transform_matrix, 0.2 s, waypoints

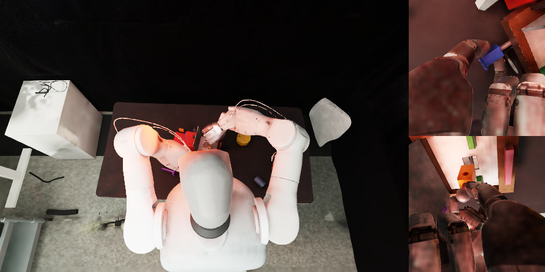R 410 -22 134, 12 21 -97, 27 -95 -17, 17, tips -49 -80 194, -48 -106 196, -28 -77 96, -8 -81 90, 9 -89 81. L 339 43 45, 52 16 -84, 3 -98 -17, 14, tips -48 83 191, -49 107 193, -29 79 95, -10 81 92, 9 88 82. Camera -14 21 1248, 38 -2 -92, -5 -100 0
right matrix: 0.957 0.266 0.117 0.410 0.238 -0.948 0.211 -0.022 0.167 -0.174 -0.970 0.134; gripper: 0.017; thumb: -0.049 -0.080 0.194; index: -0.048 -0.106 0.196; middle: -0.028 -0.077 0.096; ring: -0.008 -0.081 0.090; little: 0.009 -0.089 0.081
left matrix: 0.853 0.027 0.521 0.339 -0.067 -0.985 0.161 0.043 0.517 -0.172 -0.838 0.045; gripper: 0.014; thumb: -0.048 0.083 0.191; index: -0.049 0.107 0.193; middle: -0.029 0.079 0.095; ring: -0.010 0.081 0.092; little: 0.009 0.088 0.082

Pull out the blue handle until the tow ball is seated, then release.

right matrix: 0.957 0.265 0.117 0.410 0.237 -0.948 0.212 -0.022 0.167 -0.175 -0.970 0.134; gripper: 0.000
left matrix: 0.853 0.027 0.521 0.339 -0.066 -0.985 0.160 0.043 0.518 -0.171 -0.838 0.045; gripper: 0.000
